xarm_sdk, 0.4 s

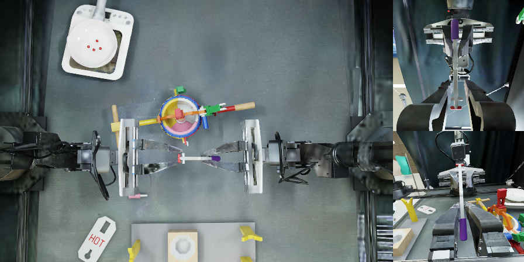R -12 -15 160, -3 99 15, 100 4 -5, 5. L -7 44 186, 0 -99 12, 100 0 0, 14. Camera 0 7 849, 7 0 -100, 0 -100 0
right.set_servo_cartesian([-11.8, -15.4, 159.9, -18.2, -80.9, -70.0])
right.set_gripper_position(76)
left.set_servo_cartesian([-6.9, 44.2, 185.7, -0.7, 83.0, -90.8])
left.set_gripper_position(198)

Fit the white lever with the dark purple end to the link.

right.set_servo_cartesian([-3.3, 4.9, 230.2, -54.6, -56.8, -11.1])
right.set_gripper_position(0)
left.set_servo_cartesian([-9.3, 51.0, 182.5, -11.4, 87.0, -103.8])
left.set_gripper_position(191)
